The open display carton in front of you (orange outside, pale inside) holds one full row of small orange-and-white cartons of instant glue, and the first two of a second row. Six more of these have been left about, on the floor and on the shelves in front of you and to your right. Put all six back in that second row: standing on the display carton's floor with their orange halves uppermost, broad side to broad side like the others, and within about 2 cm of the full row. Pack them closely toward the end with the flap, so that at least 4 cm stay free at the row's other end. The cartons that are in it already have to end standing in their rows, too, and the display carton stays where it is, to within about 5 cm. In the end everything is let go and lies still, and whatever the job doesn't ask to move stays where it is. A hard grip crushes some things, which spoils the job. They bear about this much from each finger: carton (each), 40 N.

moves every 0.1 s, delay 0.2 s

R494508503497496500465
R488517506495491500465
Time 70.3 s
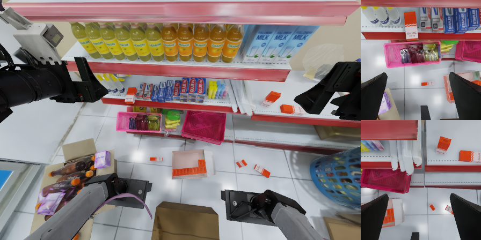C563 R585565297508554584599502490087 L429567314511558580599497489087

R481527509492486499481
R474532510490481498500
R469532510490477498500
R468533509491476498500
R474525505493481499500
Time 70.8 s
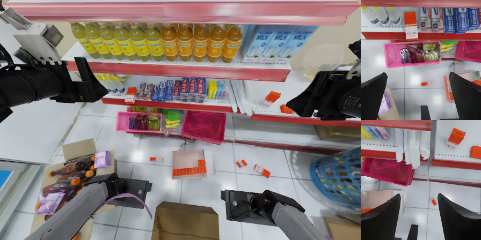C563 R579575300496563577600502504052 L429567314511558580599497489087

R473524504494481499500
R471525504494479499500
R474523503495481500500
R473525503494480500500
R470526502495479500500
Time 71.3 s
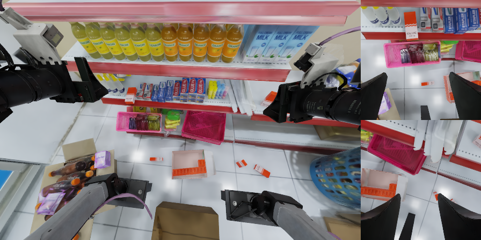C563 R570588302480572566597504526052 L429567314511558580599497489087

R472523502496481500500
R471525500495480501500
R469525500495479501500
R472523500496481501500
R471525498496481501500
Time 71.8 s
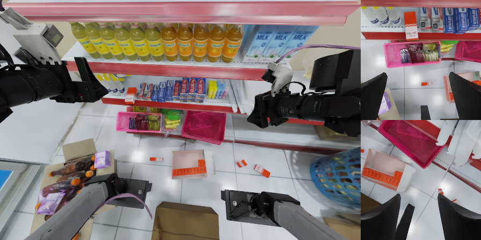C563 R560599302467578552589507545052 L429567314511558580599497489087

R469526497496480502500
R470525496495481502500
R470528495495480502500
R469528495495480503500
R470528494495481503500
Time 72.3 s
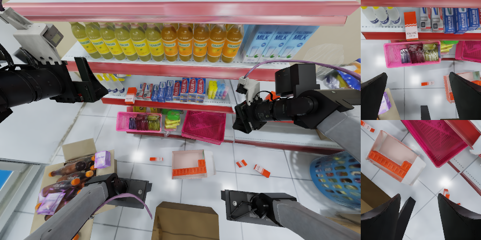C563 R551609301458582538579512560052 L429567314511558580599497489087

R469529493495481503500
R469530492496481504500
R467532491495481504500
R476522492496486504500
R476522494497486504500
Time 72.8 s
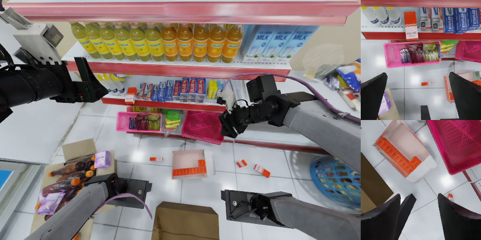C563 R541622299450584521564519574052 L429567314511558580599497489087

R474525495497486504500
R469533492495484504500
R476526491496487504500
R476525494497489504500
R473526497498489505500
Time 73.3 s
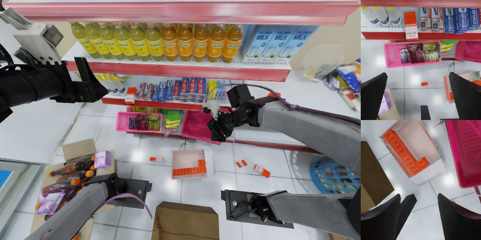C563 R532634297447584507551525582052 L429567314511558580599497489087

R469533496496488505500
R476526494496490504500
R474523498498491505500
R470523503501491506500
R466529503500490506500
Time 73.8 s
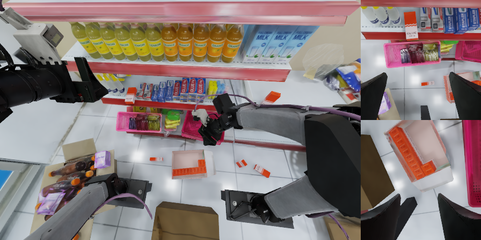C563 R524647296445583498541530586052 L429567314511558580599497489087

R472521502499492505500
R469517505500492505500
R463516510502492507500
R457521509502491507500
R467516504500493506500
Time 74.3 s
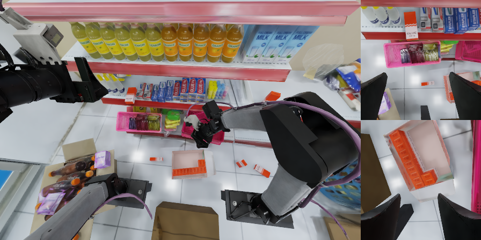C563 R514659297443582492532530590052 L429567314511558580599497489087

R466515503501493506500
R462516506502493507500
R455520506502492507500
R465516501500493506500
R465516501501494505500
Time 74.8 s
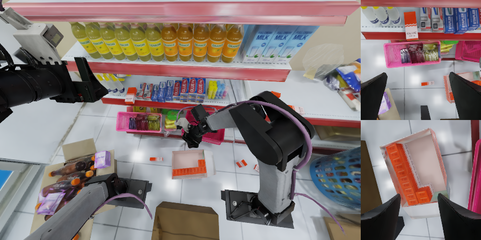C563 R502669298441580489523529593052 L429567314511558580599497489087

R462517503502493506500
R456521503503492506500
R465517500502494504500
R467518499502495504500
R464520502503495504500
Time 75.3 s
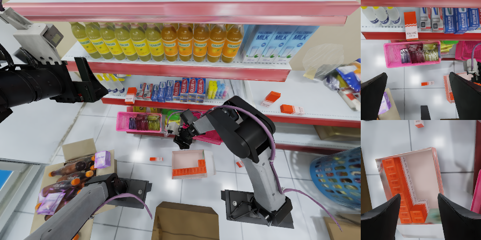C563 R490678298440579486514527595052 L429567314511558580599497489087

R460525502504494504500
R469520499503495502500
R470521498504496502500 L505506501498501498500
R467524500505496502500 L509512502497501497500
R463529499505496502500 L512518503496502495500
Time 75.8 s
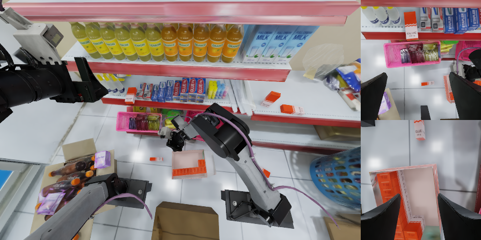C563 R480687298439578486508524597052 L429567314511559580599497489087

R472524497504496501500 L512513504497502495500
R474525496504497501500 L515513505497502495500
R471526498506498502500 L520515506496503493500
R467531496507497502500 L523521506495503492500
R475526493504498501500 L518516505496502493500
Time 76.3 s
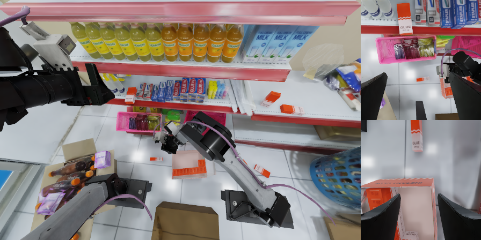C563 R469698297438578489503517598052 L433574315515564576599491487087

R477528492504498500500 L520517504496503493500
R475529495506499501500 L523519505496503492500
R472532494507499502500 L527524505494504491500
R478527491505499501500 L523520504494503492500
R482525491504499500500 L521516504495503492500
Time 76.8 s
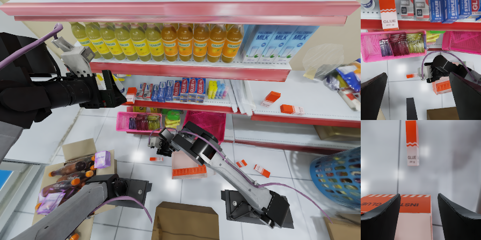C563 R461709294438578492501511599052 L438583316521567571598484486087

R483521495505500501500 L520512504497503493500
R483518497505500502500 L519512503497503493500
R486516495504500502500 L518510502497503494500
R488514495503499501500 L516508502498502494500
R489512497503499501500 L514506502499502495500
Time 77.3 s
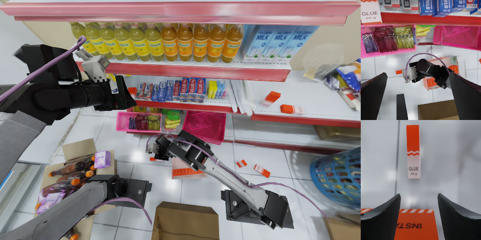C563 R456719291438579496500506600052 L444591317527571565596476487087

R488510497503499502500 L513505502499502495500
R489509497503499502500 L513504502499503496500
R490509496 L513504502499503496500
R490510496 L513505502499503496500
R490507497 L511503502500503497500
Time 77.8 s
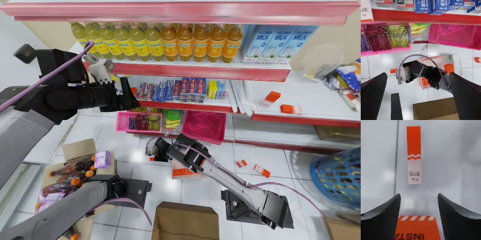C563 R455723290439579498500503600052 L447594318529572563595473487087

R491504498 L510501501500502497500
R492502498 L508499501500502497500
R491501499 L508499501501502498500
R492501498 L507499501501502498500
R492502499 L507499501501502498500
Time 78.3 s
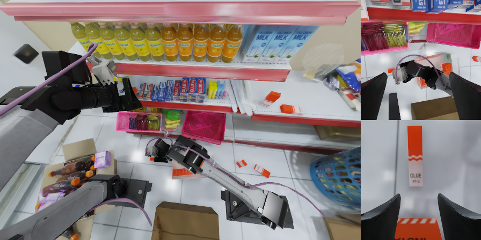C563 R454724289439579498500503600052 L448595318530572562595471487087

R494502498 L506498501
R497502498 L504499500
L502499500
hold
hold
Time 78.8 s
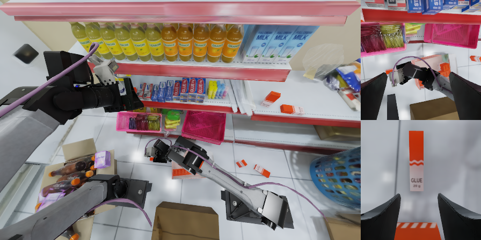C563 R452725289438578498499502600052 L449595318533571562594470485087

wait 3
R493507499501501500500
R486515498
R484521497
R489522495
R493519497
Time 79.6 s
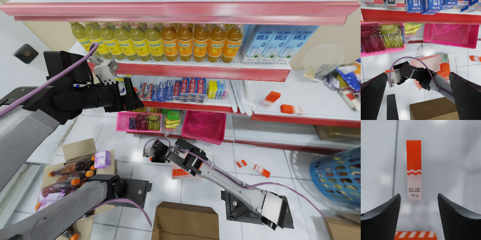C563 R447728289436577499499500600052 L449595318533571562594470485087

R496512500
R496509501
R497507501
R498508500
R499510498
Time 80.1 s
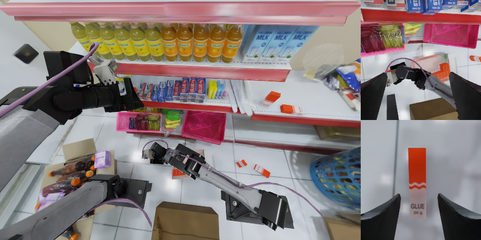C563 R445734288437577499499500600052 L449595318533571562594470485087

R500510498
R500510498
R500507499
R500504500500501499494
R500501500500501499494
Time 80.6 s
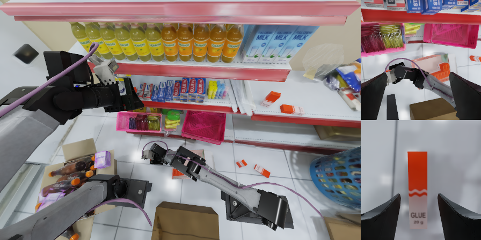C563 R443738288437577499500501600052 L449595318533571562594470485087

R500500501500500499488
R501500501500500499488
R501500500500500499488
R502501500500500499488
R502501500500500499488
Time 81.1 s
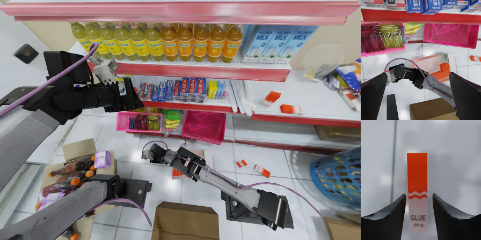C563 R443738288437577500500500600034 L449595318533571562594470485087

R501500500500500500488
R501500500500500500488
R501500500500500500488
R501500500500500500494
R501500500500500500494
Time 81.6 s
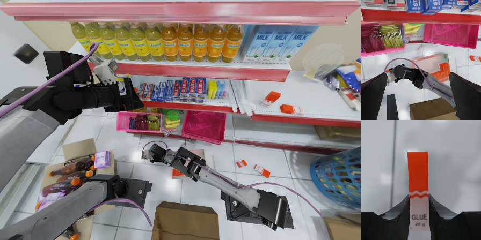C563 R443739288437578500500501600021 L449595318533571562594470485087

R501500500500500500494
R501500500500500500504
hold
hold
R501495500 L502502493500505499485
R501490500 L503504485500509497485
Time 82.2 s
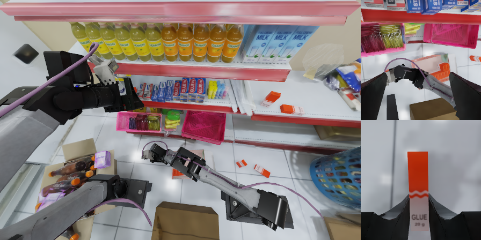C563 R443739288437578500500500600021 L449595318533571562594470485087

R503483500 L507508476501515494491
R501475502 L509509470502519493500
R502464505 L515511466501521489500
R501454509500500503500 L520512465501523486500
R500444514498501505500 L523512469499519485500
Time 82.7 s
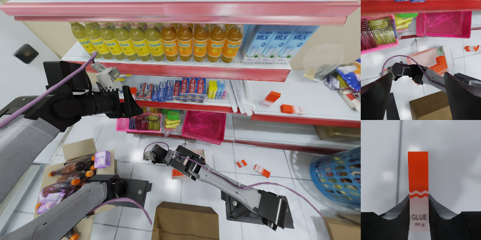C563 R449738285440580498500503600021 L452598312544569557590464474072

R499438517495502507500 L525511474497516484500
R500440519494503507500 L523509479496513485500
R505445517492503507500 L521509484495510486500
R510449512490503506500 L520510486492507487500
R514449510488503506500 L520513486489505488500
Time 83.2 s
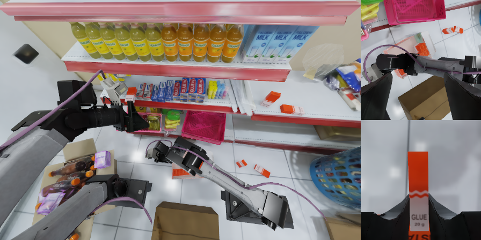C563 R457724284441581494503509600021 L459604302566562543576447461072

R505457511491503506500 L517509488491504490500
R507458512492502506500 L516508489489502491500
R516461509491503505500 L517509489487502491500
R526460509490503503500 L519513488484501490500
R517467511493502504500 L514510489487501492500
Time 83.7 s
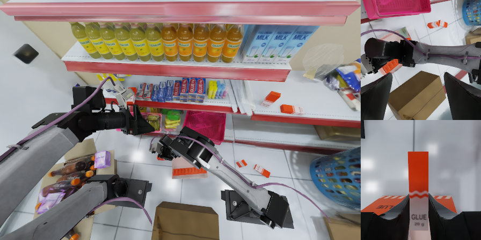C563 R466711285439578487507522597021 L466609298574558533567435464072

R514466513495501505500 L514509489487500493500
R516463512495500506500 L515509489486500493500
R524461512494500506500 L517512487483500493500
R514467515497500507500 L513509489486500494500
R515468514497499507500 L513508489486499494500
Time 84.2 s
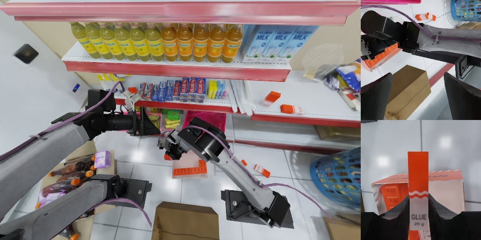C563 R479705285441578481513532594021 L470613296578557525562426474072

R520469510496499506500 L514508488485499494500
R527467509496500506500 L515511486482500494500
R517471513499500507500 L511508488485500495500
R517472510499500508500 L511508488486499495500
R521472506497500507500 L513508487486499495500
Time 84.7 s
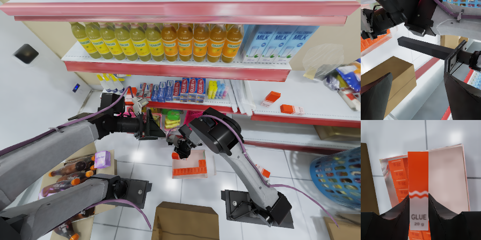C563 R493698286440577476516540590021 L475618293581557514559420490072

R530470504495502507500 L515510484482499495500
R519474508498501507500 L511507487485499496500
R518474506499502508500 L511507488485499496500
R520473501499502508500 L513508488484499496500
R528472497497504508500 L515510485481500496500
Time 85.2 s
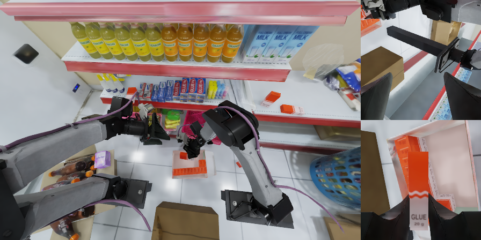C563 R504693284439574473519547586021 L479622290582556508556417501072

R519477503499503508500 L510507486484499497500
R518477501499504509500 L511507488485499497500
R520475497498504509500 L514509489484499498500
R527473493497506509500 L517513486481500498500
R517478500500505509500 L512509487484499499500
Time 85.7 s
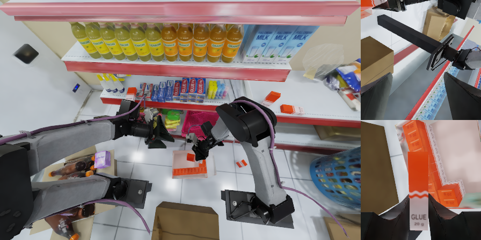C563 R518687278435570472524554581021 L485626287583555499555418515072

R517477499501506511500 L515512490484499499500
R520475496501508512500 L521516493484499500500
R527473493500511512500 L526523491480500501500
R517478499502507511500 L518515493483499502500
R513479503505507511500 L520515499487498502500
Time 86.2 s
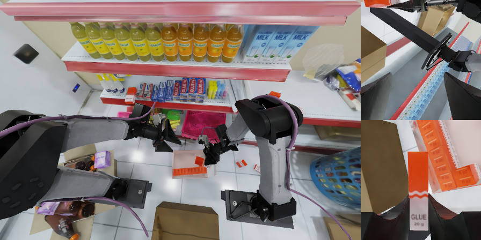C563 R528682272428565475529560575021 L491633284583555490555421527072

R514479504507509512500 L527516508493498501500
R519476502506512513500 L533523509493499503500
R512481505506509511500 L522517506492498504500
R510483510509508511500 L523517508495498503500
R511482511511509511500 L528520512499498502500
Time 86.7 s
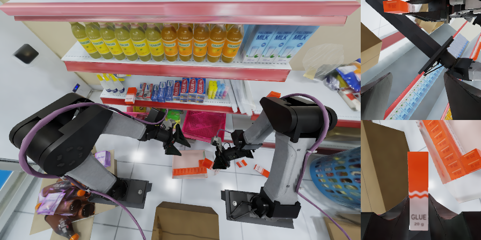C563 R538676267419558487534564568021 L502643283581555482558427537072

R515481511512512512500 L534526511
R509484512511509509500 L523519507498498503500
R509485514512509509500 L523520507499497503500
R511485515513510508500 L528522510502497502500
R515484516513512508500 L532526509503498501500
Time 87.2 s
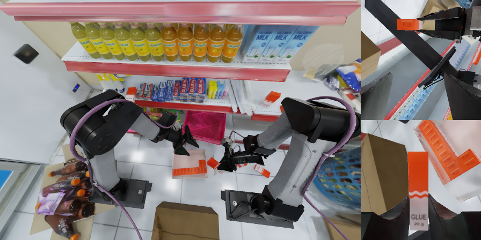C563 R542673267414551500537563569021 L511650285581556483558427536072

R511486515512509507500 L523521506500498502500
R506489514510505505500 L519518505500497502500
R502491512508503504500 L519515507502497501500
R501491511506503503500 L519515506502498500500
R501491510505503503500 L516514504
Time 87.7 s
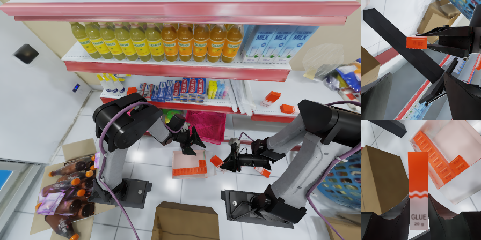C563 R546671269412546512541559570021 L521658286581557485558426533072

R501492511505503503500 L513512504501498501500
R501493509504502503500 L512510504
R501496506502501502500 L511509505502498500500
R501498505 L510509505
R502500506 L509509504
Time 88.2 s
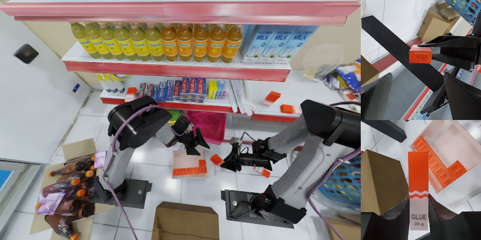C563 R546669270411543515540559570021 L526662287582556487557424531072

R501500503 L510509503501499500500
R501501502 L508507503
L505505503
L503504503
L503503504
